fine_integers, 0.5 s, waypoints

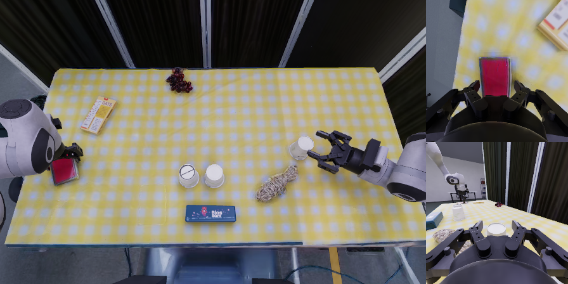R 513 -339 98, 49 86 -12, 87 -50 -1, 72. L 445 516 29, -10 18 -98, 40 -90 -21, 85. Camera 197 -3 835, 39 0 -92, 2 -100 1
51310,-33948,9804,-16950,-9792,-14908,7210,44517,51630,2924,-28767,-6090,851,8499

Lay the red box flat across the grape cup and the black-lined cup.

51308,-33935,9814,-16952,-9789,-14911,7204,44488,52316,1738,-28739,-6201,654,8500
